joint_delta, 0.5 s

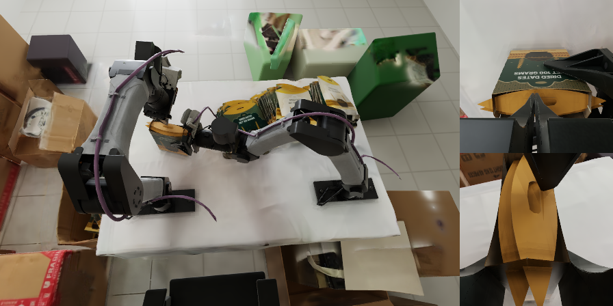R joints 71 129 70 54 -1 0, 198 259 84, 32 94 -10, 95 -32 0, 46. L joints -6 71 63 -64 5 12, 225 277 155, 30 -12 -95, -32 -95 2, 0. Camera -176 132 776, 41 -7 -91, -8 -100 4

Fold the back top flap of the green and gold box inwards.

R498507496495499501494 L511485476508502509500
